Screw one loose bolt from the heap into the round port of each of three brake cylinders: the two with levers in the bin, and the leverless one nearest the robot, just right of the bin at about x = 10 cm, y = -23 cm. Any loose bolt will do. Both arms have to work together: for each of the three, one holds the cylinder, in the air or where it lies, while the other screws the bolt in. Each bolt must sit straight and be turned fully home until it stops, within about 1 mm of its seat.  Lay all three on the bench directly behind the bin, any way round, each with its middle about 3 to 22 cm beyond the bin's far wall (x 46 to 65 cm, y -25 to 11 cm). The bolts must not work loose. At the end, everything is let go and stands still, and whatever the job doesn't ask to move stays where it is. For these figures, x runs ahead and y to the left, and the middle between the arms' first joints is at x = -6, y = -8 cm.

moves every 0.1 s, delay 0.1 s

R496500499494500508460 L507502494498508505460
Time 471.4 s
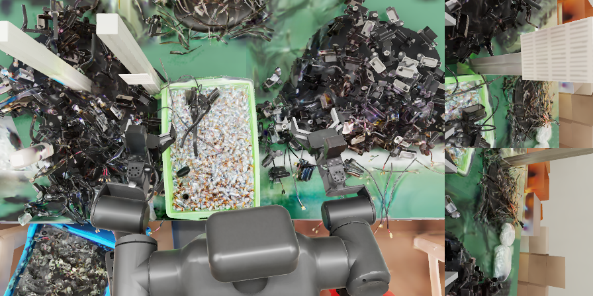C586 R563778301479528594598500522107e585760164 L452778293505556582600500494107e442774179

R491500499489500515460 L515504487495517509460
R488494500484501523460e490516519 L523506480492526514460
R486494500480501528469e482524531 L527506477491531518460
R486492502480501528482 L528506476491533519462e427469539
R487491504480503528491 L529505476492534519474e426456554
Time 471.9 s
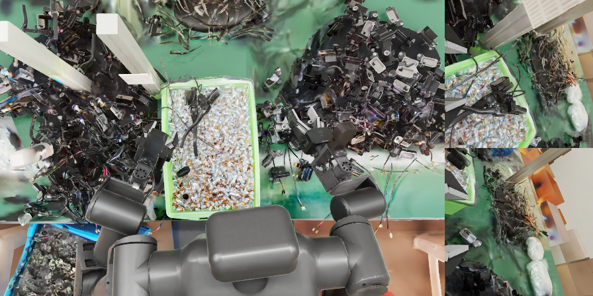C586 R555779299464544583589543516054e579767172 L463781284523569568587516454048e421766187

R479496504476505527500 L524506476492533519488
R468499503471505528500e500516543 L524506477492533519500
R449501504468507522500e495514544 L530506474492535516500
R434505506465508514500e489513546 L534506471491536514500e493452582
R420507505467507504500e483512552 L541506464491536508500e506465567
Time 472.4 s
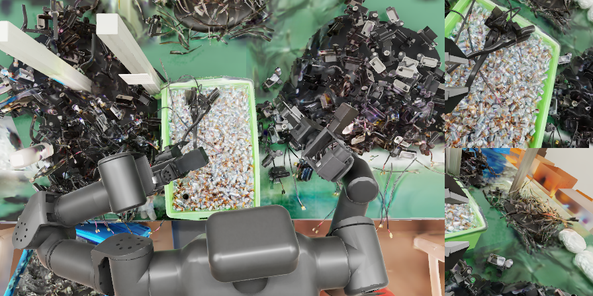C586 R543779301456558568567572483049e576775190 L480785268534586537538523410029e397744220

R416507504472505495500e479509560 L545506460490535504500e514475556
R420503506480502489500 L548505456491530496500
R449515511482507482500 L548505459490524490500
R456500505489500491500e610427669 L525505473493514494500
R450499503486499489500e596387710 L523513476494511494500
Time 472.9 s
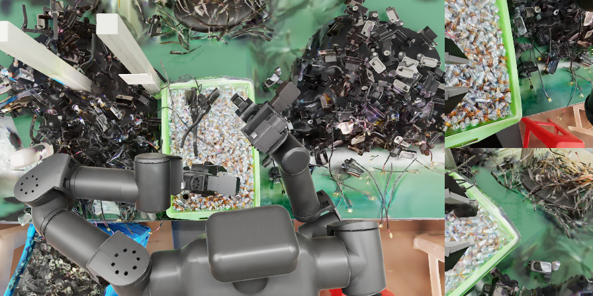C586 R510784306470583548567554449049e568775217 L503788249549587501488507401029e401734241

R458518508481504476500e543352719 L535521469492515490500
R492557517484513466500e510363673 L523533474493511494500e506508502
R529581536494521459500e491384624 L505540489497503499500
R553569548502523463500e491412579 L498525498
R551539545506517475500e495445542 L498509497
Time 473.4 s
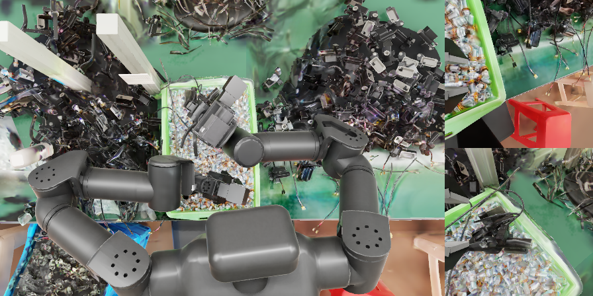C586 R485789302478592533574538445049e577753265 L513800240556582487474502403029e403737242

R522505524506505491500
R500499502
hold
hold
hold
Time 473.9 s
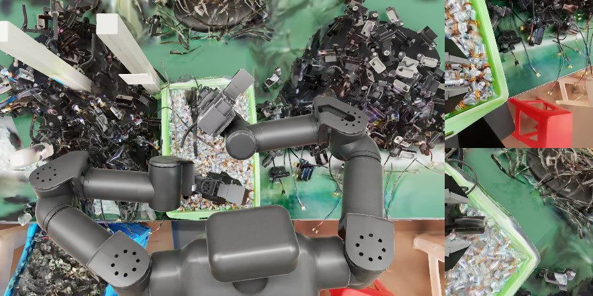C586 R495795311495592539574530439049e576740275 L513801239556582486474501403029e404737241

R499502501497500497493 L501502500499501500492
R499505502494501494493 L502503500500502500492
R499502503496501496495 L501502501500501500495
R499502503497501496500e489482510 L501502500
R499505503495501494500e485478512 L500503501
R499500506498500495500
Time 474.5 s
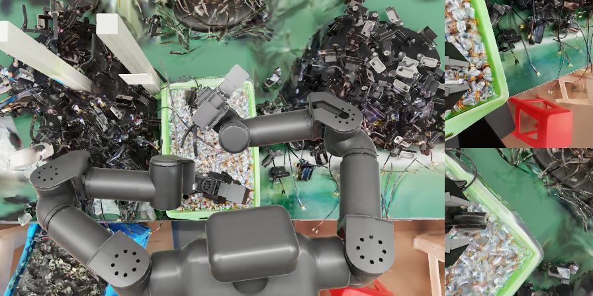C586 R494797311503595530575518436042e572737277 L513802240556582485473501404023e404738242

R500503505498500496500 L500502500
R500506502497500497500 L500502500
R500505502498500498500e492485506 L500502499
R501505502e494483507 L500502499
R502502505 L500503500
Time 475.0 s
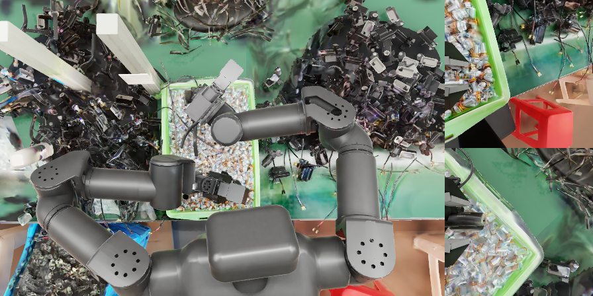C586 R494800312507596526576511436042e567731279 L513803240556582485473501404023e404738242

R501504502 L500503500
R501506502 L500503499
R501508501e495491503 L501503499
R501507500e494488504 L501502500
R501502504 L500502500
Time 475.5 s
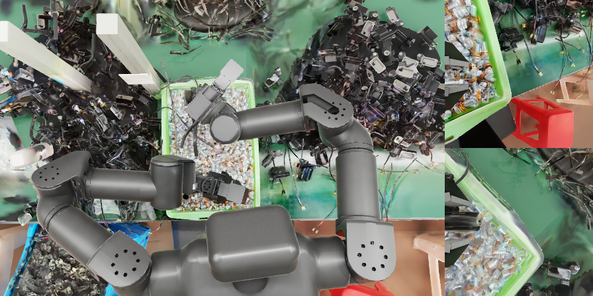C586 R494803313508596526576511436042e566728280 L513804240556582485473501404023e404738241

R501505503 L500502500
R502506502 L500502500
R501507500 L500503500
R501507501e496498501 L500504500
R501507501e496497501 L500504499
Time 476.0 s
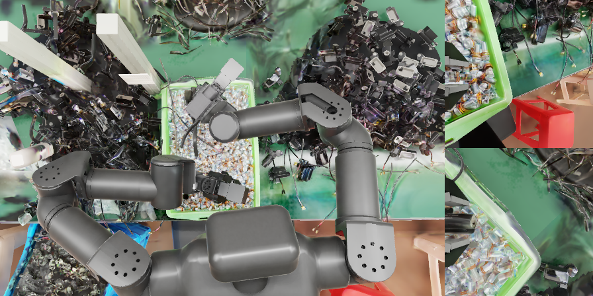C586 R494805314508596527576512436042e565727281 L513805240556582485473501404023e404738241

R501503503 L500504499
R501502501 L501504499
L500504499
L500504499
L500505500
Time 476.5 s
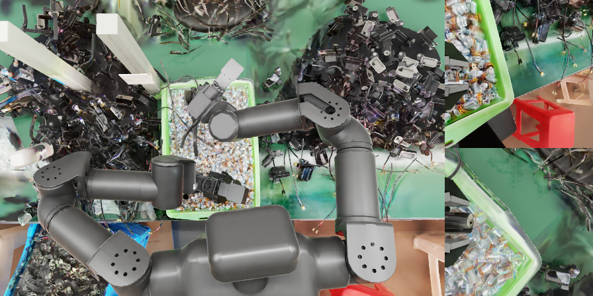C586 R495806315508596527576512436042e565727281 L513807240556581485473501404023e404739241

R500500500 L500500500
L500500500500500500500
L500500500
hold
hold
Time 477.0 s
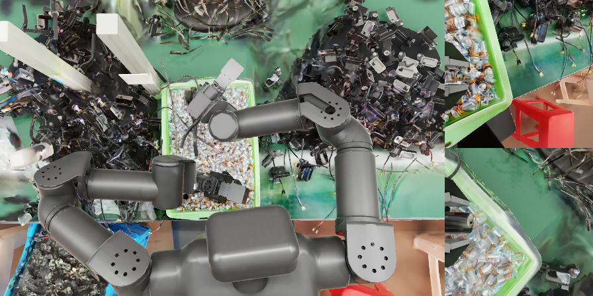C586 R495806315508596527576512436042e565727281 L514807240557581485473501404023e404739241

hold
R500500500500500500460 L499500500500500500478
R500500500500500500460 L499500500500500500478
R500500500500500500471 L499500500500500500486
R500500500500500500473 L500500500500500500486
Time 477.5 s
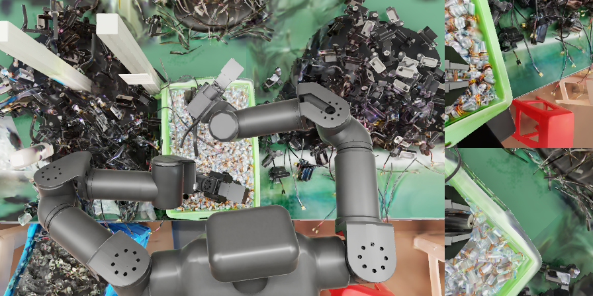C586 R495806315508596527576512436029e565727281 L514807240557581485473502404015e404739241

R500500500500500500473 L500500500500500500486
R500500500500500500473
R504484499
R508469499
R515453499504490499490
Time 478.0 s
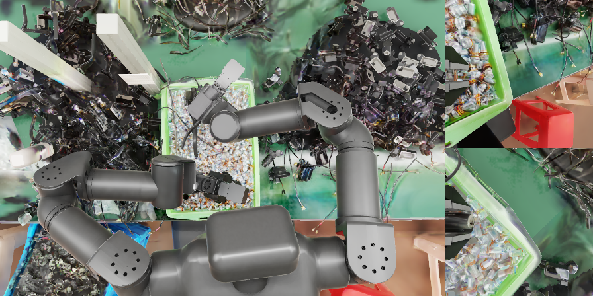C586 R496803313509596526576510436029e567724282 L514807240557581485473502404015e404739241

R521446497507481498490
R525458495510471496490
R525473493511465494490
R526486490511463493490e541461494
R525488492512463493490e539464491
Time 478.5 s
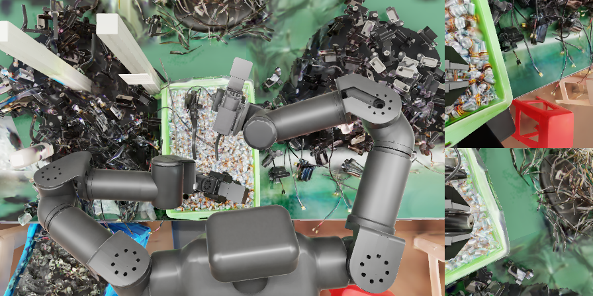C586 R506785310499591541597511479028e586707283 L514807240557581485473502404015e404739241

R525490493514464491490 L500488500
R524492492515465491490 L500476500
R524495490516466490490 L501461508498498498490
R525496491518468489490e529486484 L501454516496496496490
R524499490520469489490e527493485 L501458532493491494490
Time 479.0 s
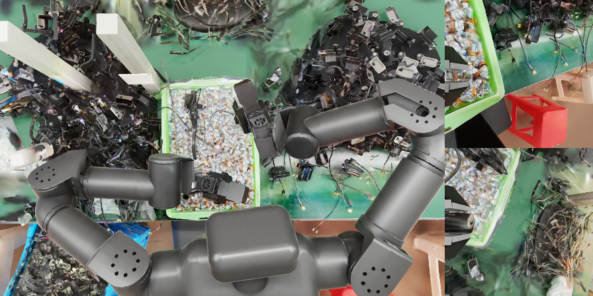C586 R517781305479579557589491544028e602693277 L513797240557580482475497403015e403737242

R522501489520471489490 L500465540490487492490
R522502487522472488490 L498471549489482497490
R521502488525473488490 L497474548489480502490
R520505487525475488490e519506488 L499475546493479510490e524505527
R520506487525476488490e518507488 L499477543495479516490e536501540
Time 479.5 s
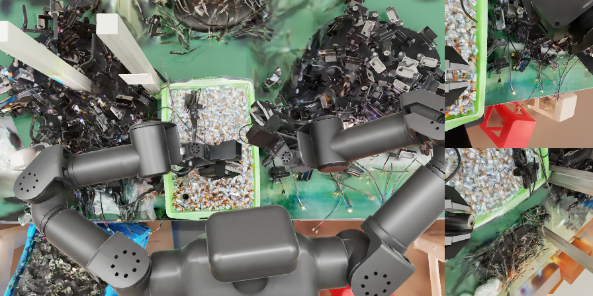C586 R526781300458557570549449571028e612691271 L511782258563576485503478403015e403731245

R516505485526475489490 L503476537496481518490
R514506483526475489490 L501479537497481521490
R498505482517484492490 L505484537496481524490e538439549
R483505482508492495490e488516511 L508487542496480526490e546430546
R481500487503495499490e496515505 L513498536499487518490e541455531
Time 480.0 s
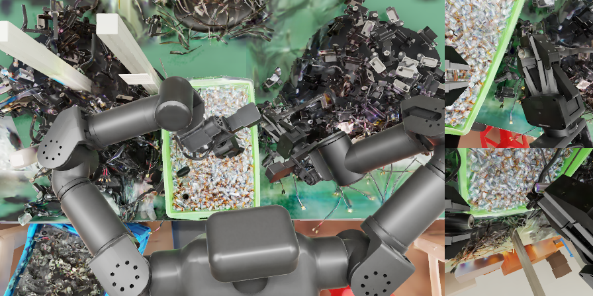C586 R530783293440538570512417555028e614693270 L514773274538592493542476413015e420722264

R492498495 L519507525502496507490
R499497501 L513507509
R499498500 L506501502
R499498500
R499498500
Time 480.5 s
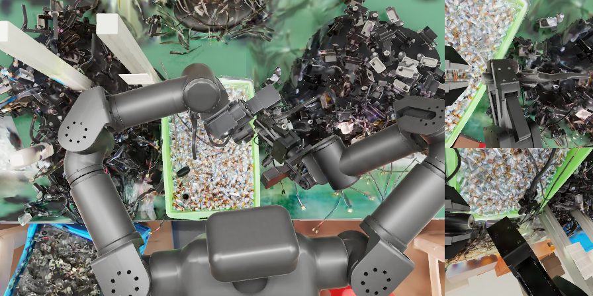C586 R527784290438537569510417554028e613696271 L519774282528596496551482416015e432712271

R499498501
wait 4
L502501501
L505502501
L506503500
L506504500
L504503501
L503502501
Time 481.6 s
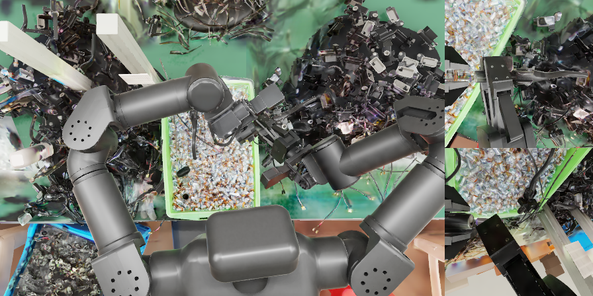C586 R527783290438537569510417554028e613696271 L521775282528596496551482416015e434713272

L503502501
L503502501
L504502502
L505503503e505496502
L505503503e505495502
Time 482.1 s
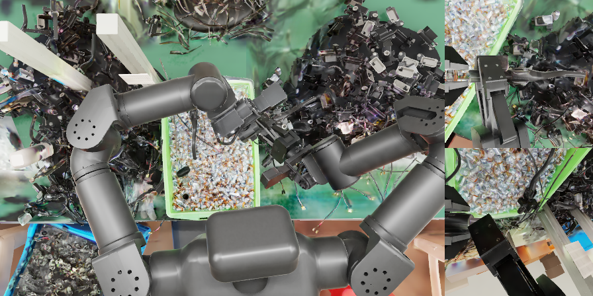C586 R527783290438537569510417554028e613696271 L523776283528596496551482416015e435713273

L504502503
L502501502
hold
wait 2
L500500501497496492514
L499499502495492484513
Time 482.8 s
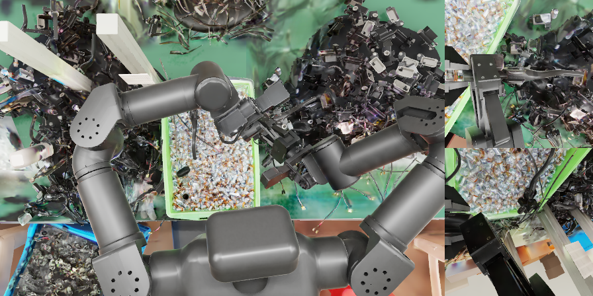C586 R527783290438537569510417554028e613696271 L525777284530595496551480416016e435714272

L497499500492486476511
L497499498490482471500
L495502497489479471500
L495502496490477472500
L496503494491475475500
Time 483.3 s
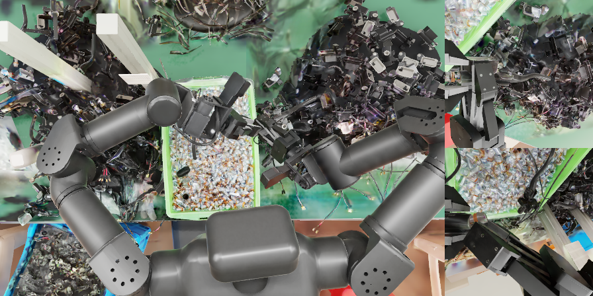C586 R527783290438537569510416554028e613696271 L524776285570571499556445438027e414731255

L495504492490474477500
L497504490489473479500e480531440
L497505490489470481500e488530441
L500504489490474485500
L501504488491480489500
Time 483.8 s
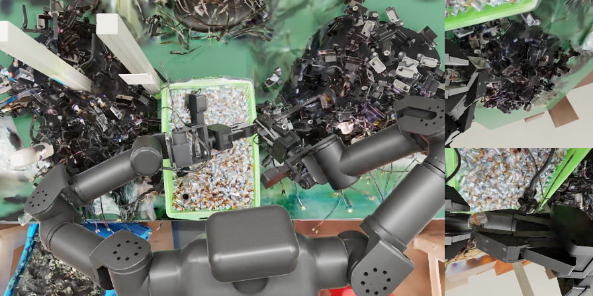C586 R527783290438537569510416554028e613696271 L523777285585542532550416477027e401746228

L501502493496490495500
L501502494498498499500
hold
hold
hold
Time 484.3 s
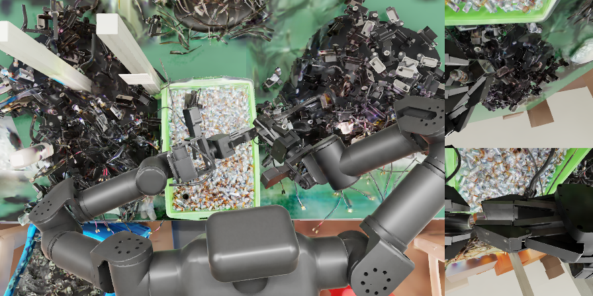C586 R527783290438537569510417554028e613696271 L523778282583539541547412488027e401750221

L500499499500500499474
L500499500500500500474
L500500500510504505484
L501501501520509510487
L502501502532515515487
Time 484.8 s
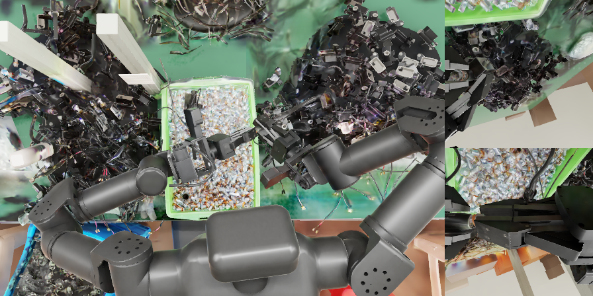C586 R527783290438537569510417554028e613696271 L523777282583538541550416478015e401749221

L503502502540518519487
L502501502542519521490
L502501501542519522490
R499499499 L501501500542519521490e500496506
R499499499 L500501500542519521490e499497503
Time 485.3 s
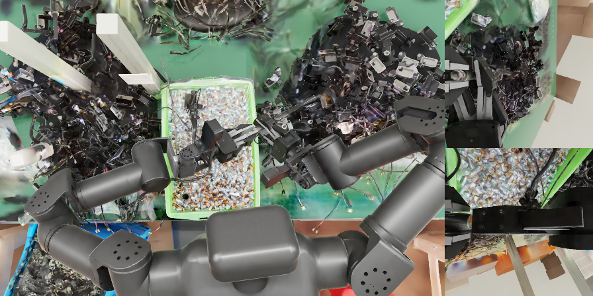C586 R527784291438537569510416554028e613696271 L524778283583537542551478417015e400745227

L499501500542519521490
L499502500542519522490
L499502500542519522490
L499502500542519521490
L499502501543519521490
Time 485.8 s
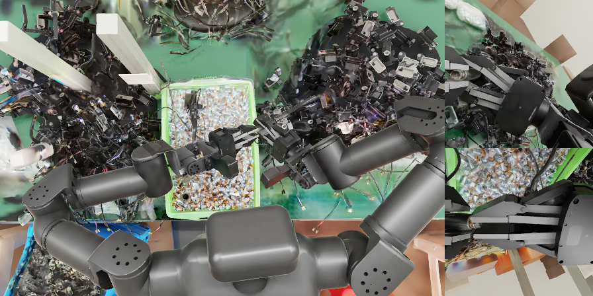C586 R527783291438537569510416554028e613696271 L524777283584536541512561422014e399741231

L498503501542518522490e499492507
L498503501542518522490e499493506
L499502502542519521490
L500500500500500500490
L500500500500500500490
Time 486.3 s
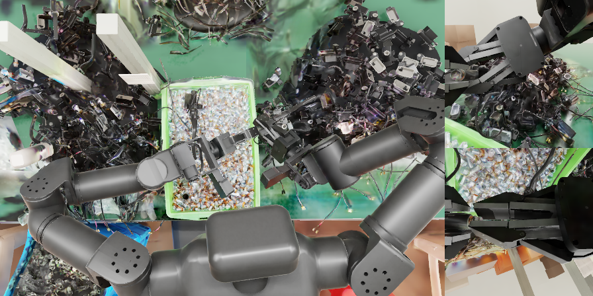C586 R527783290438537569510416554028e613696271 L524777282585536540470593479015e399737235

L500500500511504505490
L500501501506503503490
hold
hold
hold
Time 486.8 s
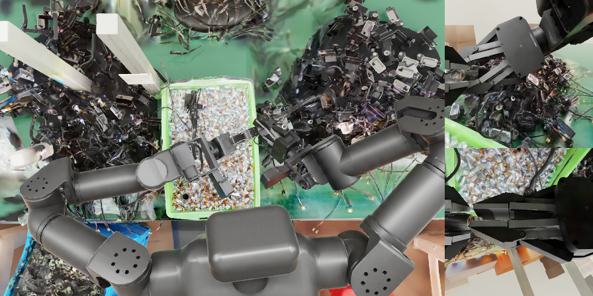C586 R527783290438537569510416554028e613696271 L524777282585535540468594484015e399737235

hold
L500500501500500500515
L500500501500500500515
L500500501500500500512
hold
hold
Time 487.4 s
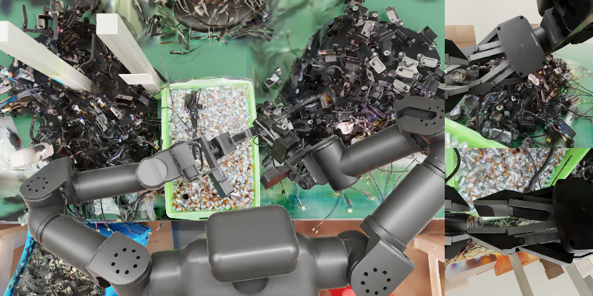C586 R527783290437537569510417554028e613696271 L524777282585535540468594485027e398736235

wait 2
L495498497
L490496495
R498502514497502499490 L486494494495498498500
R496505528493504497490 L485493493490495496500
R492503547491505496490 L483498492486495499500
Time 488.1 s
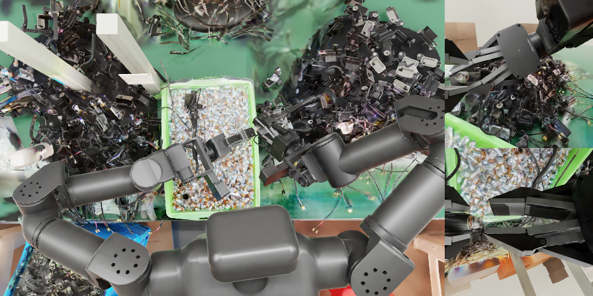C586 R527785293440542568510419558028e612695271 L520776281585536539471593479027e396734232

R490504557489505496490e496492501 L482505491482497503500
R489502563489506496490e493496504 L486508495482497506500
R490503562488507496490 L490509499483497507500
R488504561488506496490 L493511499483497508500
R489505561488507496490 L494511501483497508500
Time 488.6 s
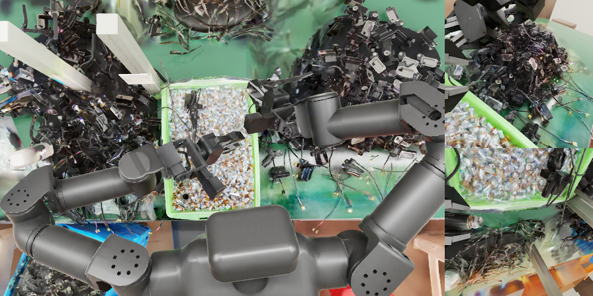C586 R523790320451562561510434575028e607692274 L513780277578554530466578448027e393730230

R490506560488508496490e474508514 L495511500483497507500
R490506560488508496490e470512514 L494512501483497507500
R491510559487509496490 L495512501482498506500
R491512559487509496490 L495511502482498506500
R492523554488508496490 L494511502483498507500
